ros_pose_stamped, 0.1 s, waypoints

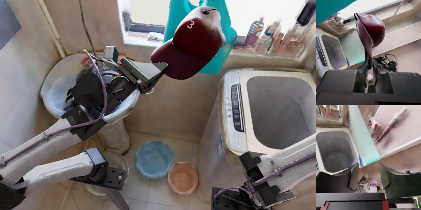R 170 -460 973, 82 -49 -30, -32 -82 47, 56. L 204 63 908, 76 -57 31, -37 2 93, 12. Camera -200 -7 1288, 58 12 -80, 19 -98 0
right_pose: {position: {x: 0.1703, y: -0.4599, z: 0.9727}, orientation: {x: 0.806, y: -0.010, z: 0.510, w: 0.299}}
right_gripper: {position: 0.0559}
left_pose: {position: {x: 0.2041, y: 0.0632, z: 0.9081}, orientation: {x: 0.549, y: 0.206, z: 0.435, w: 0.683}}
left_gripper: {position: 0.0118}

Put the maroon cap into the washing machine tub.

right_pose: {position: {x: 0.1755, y: -0.4221, z: 0.9331}, orientation: {x: 0.845, y: -0.074, z: 0.488, w: 0.205}}
right_gripper: {position: 0.0572}
left_pose: {position: {x: 0.2067, y: 0.0470, z: 0.8685}, orientation: {x: 0.581, y: 0.171, z: 0.474, w: 0.639}}
left_gripper: {position: 0.0000}
